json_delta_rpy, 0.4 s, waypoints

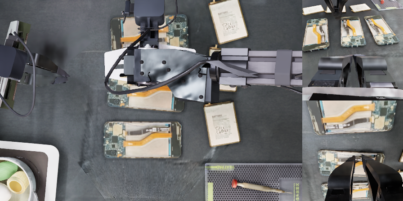R 52 -5 51, 11 -1 -99, 2 -100 2, 9. L 36 161 63, -16 -85 -50, -98 18 1, 0. Camera -26 -17 865, 2 2 -100, 0 -100 -2

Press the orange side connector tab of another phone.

{"right": {"position": {"x": -49.4, "y": 35.9, "z": -5.3}, "rotation": {"roll": -1.0, "pitch": -2.4, "yaw": -4.3}, "grip": 0.14}, "left": {"position": {"x": -0.8, "y": -39.1, "z": -9.6}, "rotation": {"roll": -0.9, "pitch": -0.6, "yaw": -0.2}}}
